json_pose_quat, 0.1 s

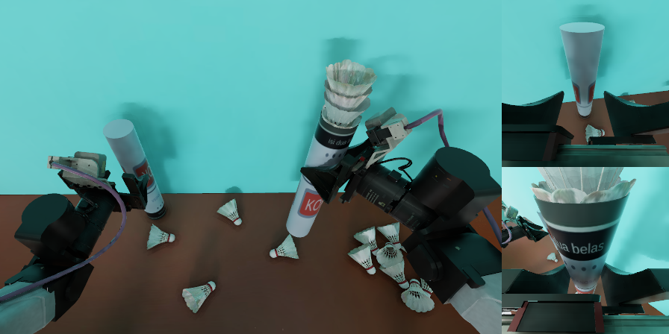R 456 -147 351, 75 66 -4, 66 -75 -3, 56. L 511 251 239, 99 -12 -1, -12 -99 0, 86. Camera 150 0 703, 64 -5 -77, -3 -100 4
{"right": {"position": [0.456, -0.147, 0.351], "rotation": [0.253, -0.678, -0.243, -0.646], "gripper": 0.056}, "left": {"position": [0.511, 0.251, 0.239], "rotation": [0.041, 0.709, -0.044, 0.702], "gripper": 0.086}}

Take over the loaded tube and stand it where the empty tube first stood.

{"right": {"position": [0.434, -0.106, 0.361], "rotation": [0.298, -0.649, -0.293, -0.636], "gripper": 0.044}, "left": {"position": [0.464, 0.253, 0.248], "rotation": [0.055, 0.710, -0.062, 0.699], "gripper": 0.087}}
